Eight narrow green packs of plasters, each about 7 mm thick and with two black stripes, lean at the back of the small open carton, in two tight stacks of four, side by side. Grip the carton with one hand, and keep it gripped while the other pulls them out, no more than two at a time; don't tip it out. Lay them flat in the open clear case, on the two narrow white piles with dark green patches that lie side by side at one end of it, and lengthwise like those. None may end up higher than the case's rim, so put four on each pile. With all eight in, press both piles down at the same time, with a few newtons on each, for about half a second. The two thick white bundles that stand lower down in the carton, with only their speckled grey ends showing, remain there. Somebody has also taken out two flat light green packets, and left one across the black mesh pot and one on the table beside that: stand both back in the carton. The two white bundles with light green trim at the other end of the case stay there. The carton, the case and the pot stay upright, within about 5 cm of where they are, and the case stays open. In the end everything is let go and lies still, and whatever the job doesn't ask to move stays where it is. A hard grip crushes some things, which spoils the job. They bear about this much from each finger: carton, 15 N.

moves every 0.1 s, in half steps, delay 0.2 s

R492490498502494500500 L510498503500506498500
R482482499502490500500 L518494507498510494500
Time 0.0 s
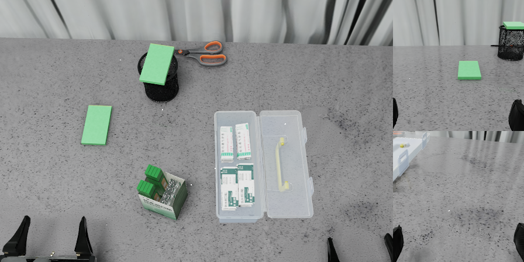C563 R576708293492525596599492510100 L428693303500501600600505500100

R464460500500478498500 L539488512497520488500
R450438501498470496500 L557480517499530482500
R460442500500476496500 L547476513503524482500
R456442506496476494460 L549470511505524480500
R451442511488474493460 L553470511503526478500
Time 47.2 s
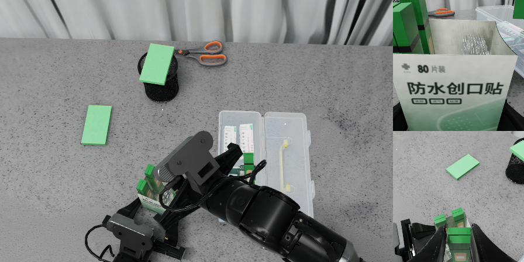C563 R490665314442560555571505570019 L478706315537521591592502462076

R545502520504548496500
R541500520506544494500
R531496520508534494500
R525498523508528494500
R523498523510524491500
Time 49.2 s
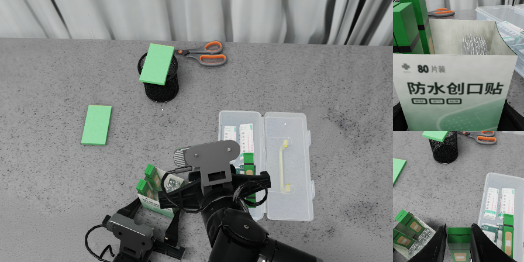C563 R503666315480563575597502524019 L478706315537521591592502462076

hold
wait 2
R514512505496502498508
R527520511492506498500
R543536518486512497500
R557546525480518497500
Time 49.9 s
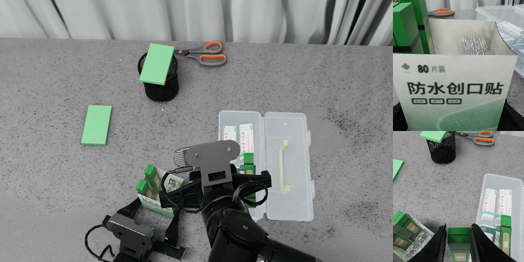C563 R504668316482564575597500523020 L478706315537521591592502462076

R547538519482514499500
R539548520480516501500
R531560522476520501500
R524570533472522502500
R518574539470522502500
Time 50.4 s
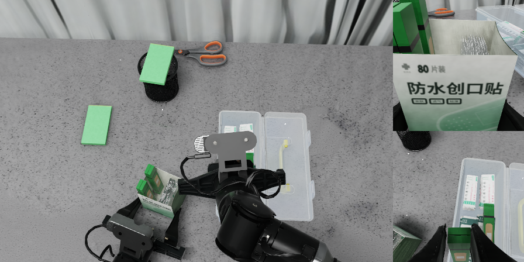C563 R513677320493573568599500510020 L478706315537521591592502462076

R511562547472516504500
R505544556474508505500
R501538558476502505500
R501542558478500505500
R501548550478500505500
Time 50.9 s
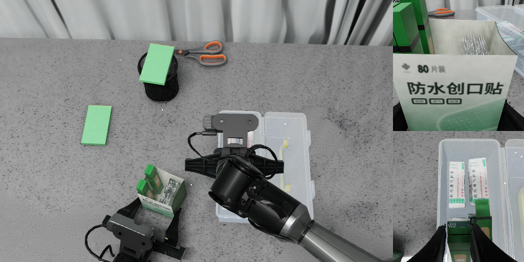C563 R516690330500584554600500499020 L478706315537521591592502462076

R498550544476500507500
R498546532478500507500
R497540522480498507500
R497530514484500509500
R496522508486500509500
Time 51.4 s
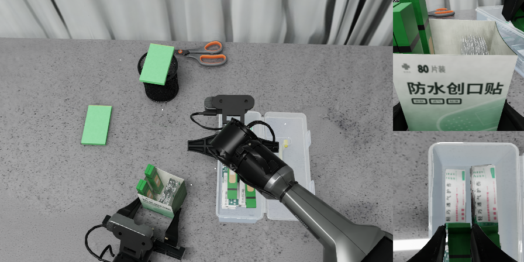C563 R517702339501591542600499499020 L478706315537521591592502462076

R496508502490500509500
R496496498492500508500
R495486486497500510500
R495480476497502510500
R494484458497502510500
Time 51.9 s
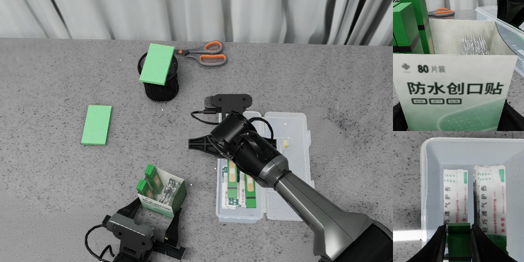C563 R517706341501593537600499500020 L478706315537521591592502462076

R493486444497502510500
R489488447499502510500
R488488457499500510500
R490486472501502510500
R493486482501502510500
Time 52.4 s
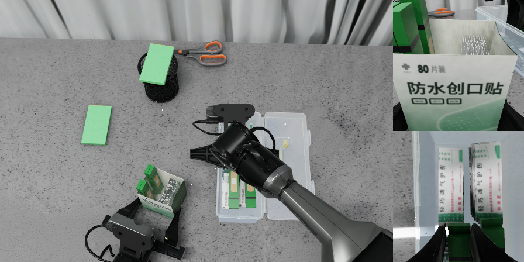C563 R517707334501593536600499499020 L478706315537521591592502462076

R493484488500502508500
R491484488498500508500
R491484488498500508514
R491482488498500508500
R491486490498500508496
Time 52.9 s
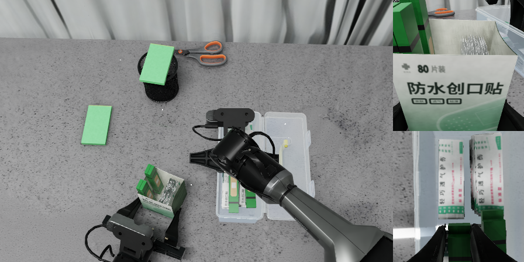C563 R518707333501593536600499499025 L478706315537521591592502462076

R494490492498500506495
R496496494498500504495
hold
hold
hold
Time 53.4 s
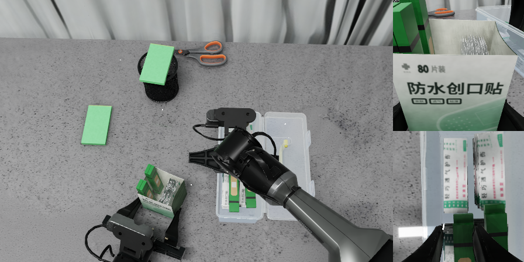C563 R516705332498593536600503498024 L478706315537521591592502462076

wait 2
R502488498502500500500
R502476498506500500500
R500448494516500499500
R498422492526498499500
R488422495530490500500
R478432497530482504500
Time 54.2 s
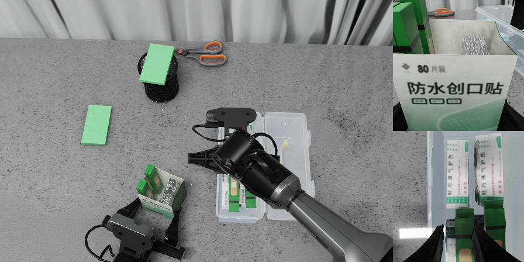C563 R516700331497592540600503500024 L478706315537521591592502462076

R466456500526470507500
R454474504524462507500
R448482507524456507500
R444482505525454509500
R440480503523454511500
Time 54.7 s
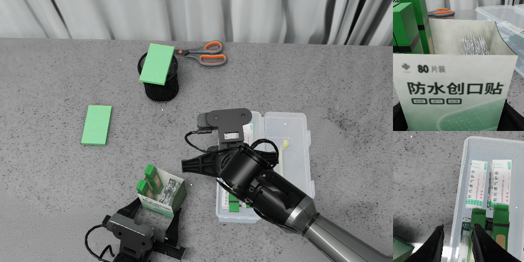C563 R510690329484583553598506520024 L478706315537521591592502462076

R436478501523452513500
R434478502523452513500
R434478502523452513500
R434474502523454515500
R434472502523454517500
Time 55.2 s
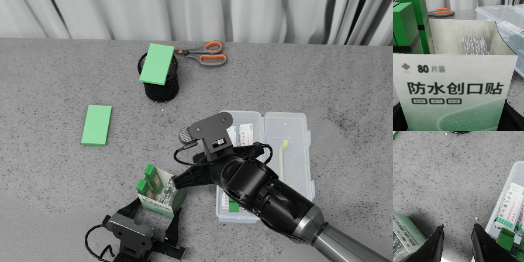C563 R500688329463576553586506551024 L478706315537521591592502462076

R436470505523456519500
R436468507523456519500
R436466509523458521500
R436466509521458521500
R436472509519460521500
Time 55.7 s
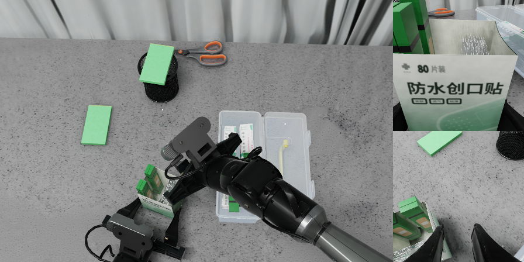C563 R491686328443569545565504576024 L478706315537521591592502462076

R436476509519464519500
R451472515515480519500
R461478516509490518500
R467484516505496516500
R469488514505498516500
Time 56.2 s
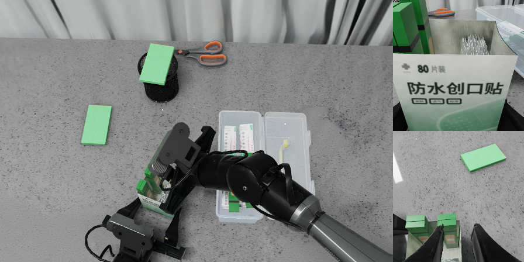C563 R480685326427562531539500592024 L478706315537521591592502462076

R471488514503500514500
R473486512501502514500
R477488511501504514500
R476486509501504514500
R474488507499506514500
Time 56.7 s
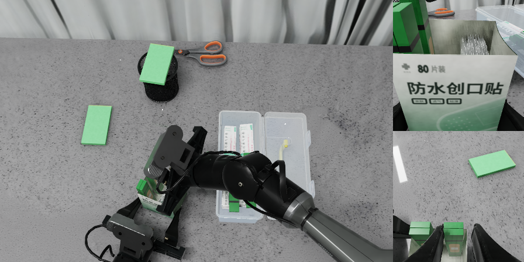C563 R477687326425561528534499594024 L478706315537521591592502462076

R476492505499506512500
R480492509497506512500
R485490511497508512500
R487490513497508512500
R489488513499508510500
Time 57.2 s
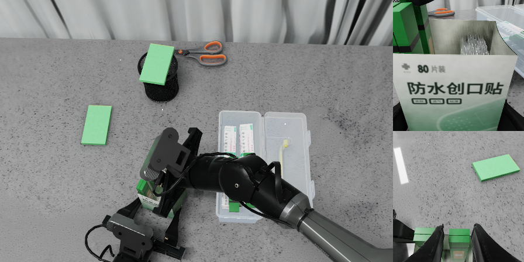C563 R475687325424559527532498595024 L478706315537521591592502462076

R489488511499508510500
R490490509498506508500
R494492506496504506500
R496494504
R498494502
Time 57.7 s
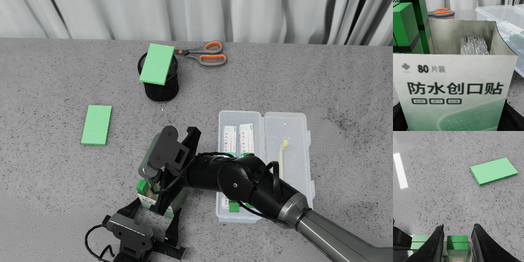C563 R474687326423557529535500594024 L478706315537521591592502462076

R498492500
R500494502
hold
hold
hold
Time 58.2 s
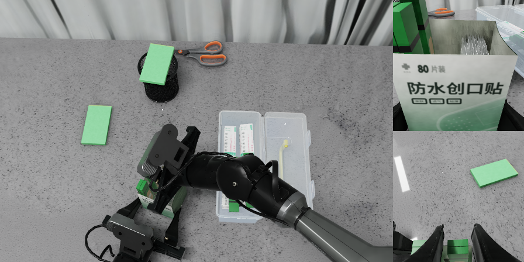C563 R473686326422556529536501593024 L478706315537521591592502462076

hold
R502502498
R502502496
R502504496500500500505
R502504496500500500505
R502510498
R502516498
R502522500
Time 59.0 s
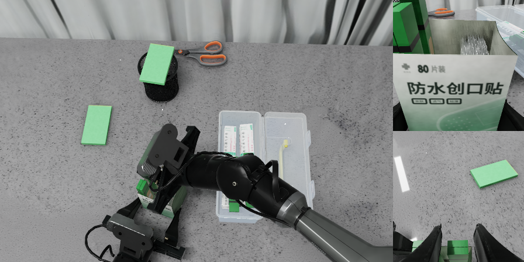C563 R473686326422556529535501594028 L478706315537521591592502462076

R502528500
R502526502
R502524502
R502518502
R502514500
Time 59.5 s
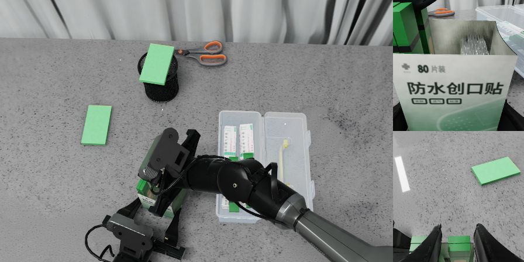C563 R473689326422556529535501594028 L478706315537521591592502462076

R502512500
R504512500
R504512500498500498495
R502512500498500498495
R502508500498500500490
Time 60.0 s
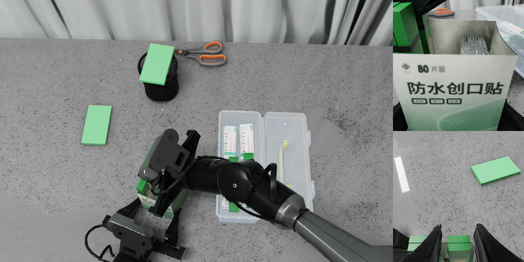C563 R473690326422555529535501594026 L478706315537521591592502462076

R502506498500500500490
R502504500500500500490
R502502500500500500490
R502502500500500500495
R502502500500500498495
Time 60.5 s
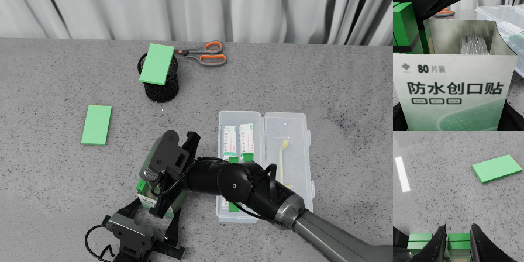C563 R473691326422555529535501594019 L478706315537521591593502462076

R502494500500500498495
R500484500498500500505
R500450496
R500418494
R504382496
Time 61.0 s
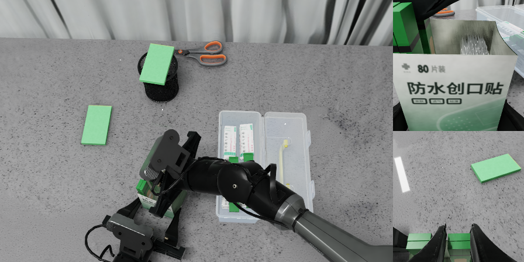C563 R473690326422556528535502594019 L478706315537521591593502462076

R510360495
R532368492504512502500
R554384493502520500500
R566422492500532500500
R568448492502540502500
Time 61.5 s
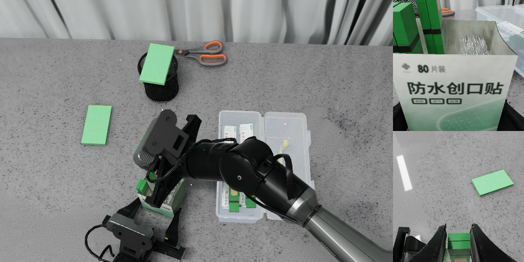C563 R477670324424558530539502592019 L478706315537521591593502462076

R562472497502546502500
R554490499502548502500
R548494503504548502500
R548492507506548502500
R548490507508548504500
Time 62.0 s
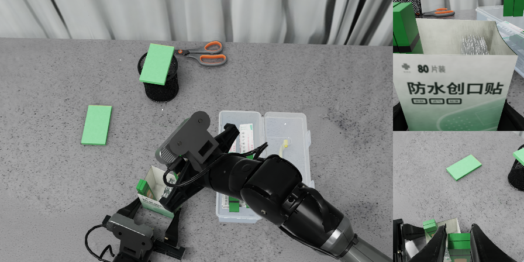C563 R489666321437562546562504579019 L478706315537521591592502462076

R550492507508548502500
R552494507508548500500
R553496509508546498500
R553496509508546496500
R551496511510544493500
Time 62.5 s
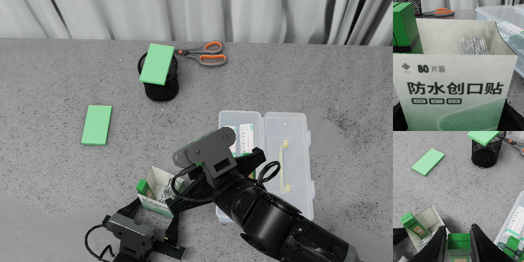C563 R500668318457563565586505551019 L478706315537521591592502462076

R541492514512534493500
R537490516512528493500
R535490516512524491500
R533490516514522491500
R533488516513522489500
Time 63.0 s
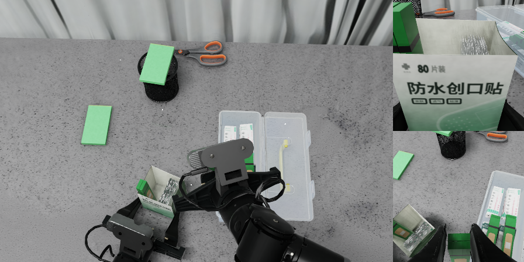C563 R507669315472565571595507531019 L478706315537521591592502462076

R529488518513520489500
R529488518513518489500
R529486520515520489500
R525486523515516489500
R521486523515512489500
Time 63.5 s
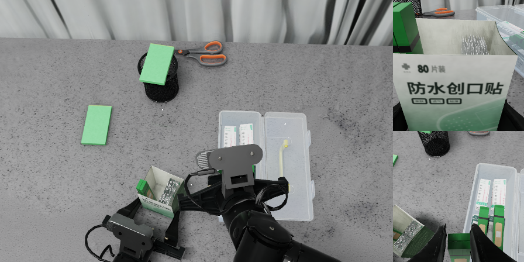C563 R510670314480566573598507520019 L478706315537521591592502462076

R515486523515508487500
R513486523515506487500
R513486523515506487500
R513484525515506487500
R511486523513504489500
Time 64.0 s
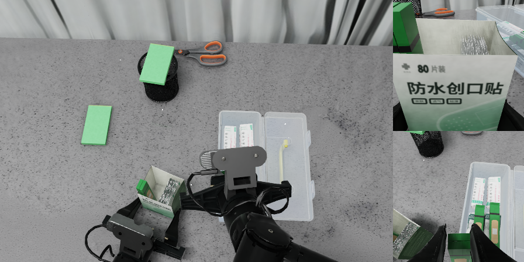C563 R512670314483565574598506517019 L478706315537521591592502462076

R507486518512502491500
R505486514510502495500
R504490508506502498500
R502494504
hold
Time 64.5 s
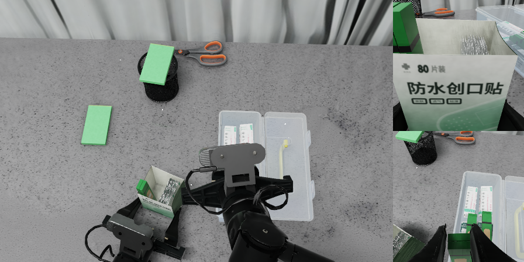C563 R513668316487562578599501516019 L478706315537521591592502462076

hold
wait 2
R512508507496504498508
R523514517494508498500
R540530530484514499500
R554546539476520499500
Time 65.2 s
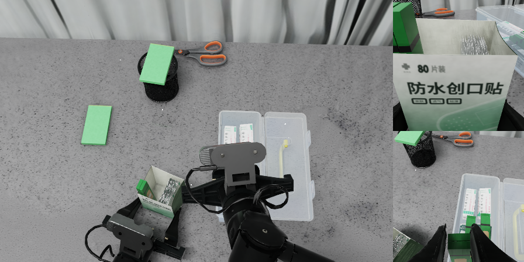C563 R514668317489562578599501514020 L478706315537521591592502462076

R542540530480516499500
R530548528474512499500
R522558533468508502500
R518564541464508502500
R514564545464506504500
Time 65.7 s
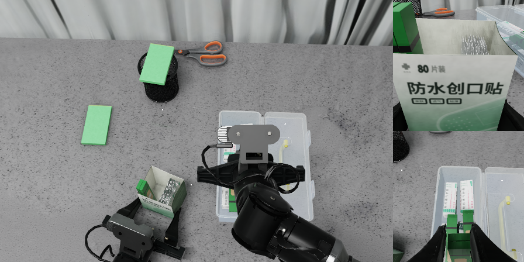C563 R522677324499573568600500502020 L478706315537521591592502462076

R507554550470502506500
R503546552474500505500
R499544550476498505500
R499548548478498505500
R500552538478498507500
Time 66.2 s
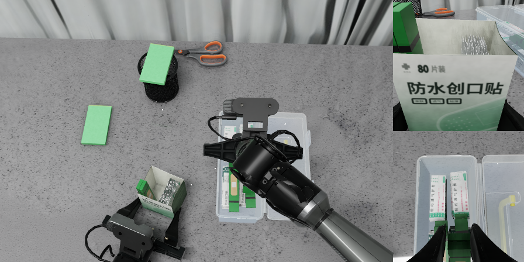C563 R524688335501585553600499498020 L478706315537521591592502462076

R500552532478498507500
R497546522480498509500
R495542514482498509500
R494532506486500509500
R494522502490500509500
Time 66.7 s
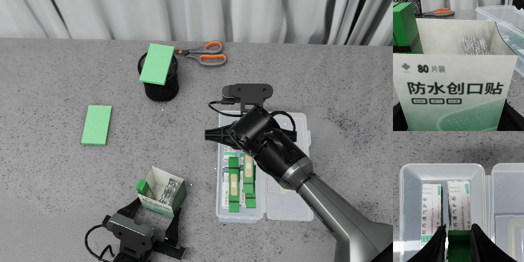C563 R525698343502590543600499498020 L478706315537521591592502462076

R494508496493500510500
R494498492495498510500
R493490480497498510500
R490484468499500510500
R489488453499500510500
